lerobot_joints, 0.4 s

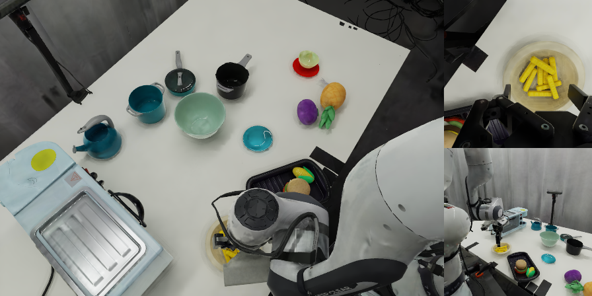R joints 32 17 4 -148 -5 166 75, 353 265 82, 0 0 -100, 56 83 0, 88. Camera 287 389 890, 35 -29 -89, -64 -77 0
{"j1.pos": 31.9, "j2.pos": 17.2, "j3.pos": 4.0, "j4.pos": -147.8, "j5.pos": -5.3, "j6.pos": 166.0, "j7.pos": 75.3, "grip.pos": 100}

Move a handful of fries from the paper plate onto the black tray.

{"j1.pos": 33.5, "j2.pos": 22.3, "j3.pos": 2.8, "j4.pos": -144.6, "j5.pos": -5.5, "j6.pos": 167.4, "j7.pos": 77.9, "grip.pos": 99}
